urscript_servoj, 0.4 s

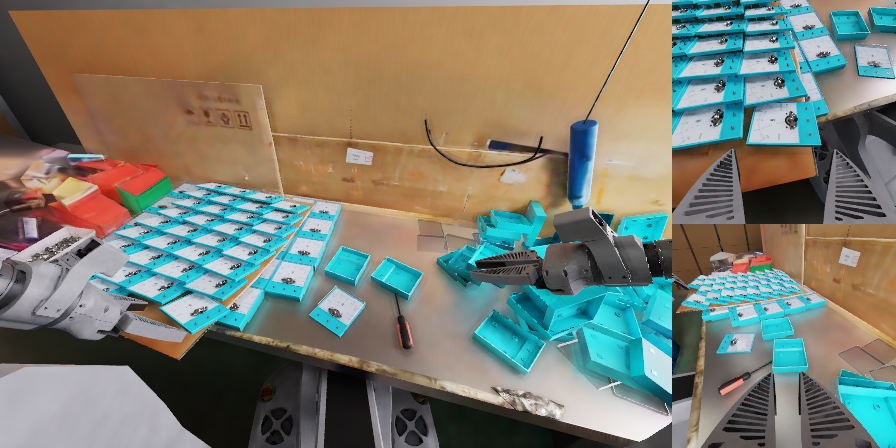R joints -123 -57 40 -119 36 -31 58, 179 -283 161, 48 65 -58, 80 -60 0, 31. L joints 157 63 -69 -135 -59 61 -24, 88 375 104, 41 -25 -88, -51 -86 0, 119. Base. Camera -234 26 578, 81 0 -59, 0 -100 0
servoj([-2.1464, -0.9912, 0.6918, -2.0757, 0.6232, -0.5380, 1.0186]) # right
rq_move(190) # right
servoj([2.7338, 1.0986, -1.1970, -2.3538, -1.0378, 1.0610, -0.4241]) # left
rq_move(2) # left
set_base([0.000, 0.000, 0.0000])

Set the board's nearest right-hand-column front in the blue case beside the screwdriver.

rq_move(187) # right
servoj([2.7193, 1.1288, -1.1443, -2.3264, -1.0451, 1.0321, -0.3872]) # left
set_base([0.000, 0.000, -0.0002])
